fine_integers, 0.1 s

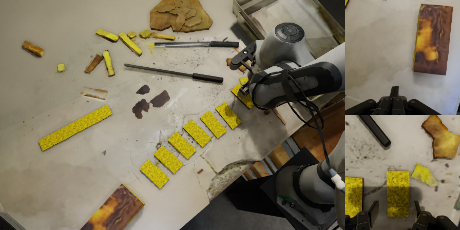R 358 -396 63, 0 1 -100, 5 -100 -1, 61. L 368 413 192, 6 -16 -99, -95 -30 0, 1. Camera 233 58 943, 24 -19 -95, -61 -79 0
35777,-39602,6256,-31309,-809,44,6052,36764,41286,19234,24499,-17927,2170,68

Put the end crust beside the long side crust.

35762,-39791,6133,-31362,-813,81,6024,36783,41274,19260,24510,-17895,2180,45
